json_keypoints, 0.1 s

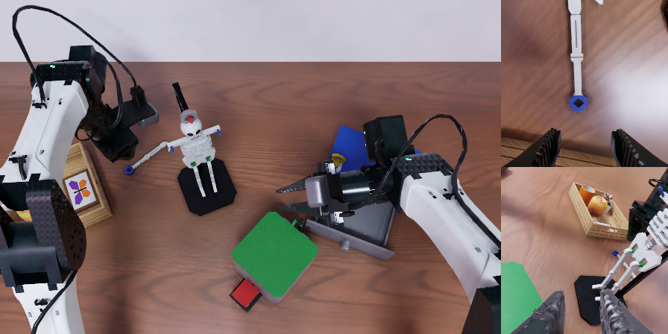R 316 -54 197, -3 96 -27, 90 15 42, 24. L 470 263 90, 6 -10 -99, -76 -65 1, 27. Camera 74 -4 803, 44 1 -90, 0 -100 -1
{"right": {"points": [319.9, -169.4, 229.0, 295.8, -57.1, 187.7, 335.7, -50.5, 206.3]}, "left": {"points": [462.3, 274.2, 208.8, 452.1, 247.4, 90.0, 487.7, 278.1, 89.3]}}

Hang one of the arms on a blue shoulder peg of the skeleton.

{"right": {"points": [319.9, -169.4, 228.8, 295.6, -57.1, 187.6, 335.7, -50.5, 206.4]}, "left": {"points": [468.3, 271.4, 188.8, 456.8, 248.8, 69.3, 490.6, 279.9, 69.0]}}
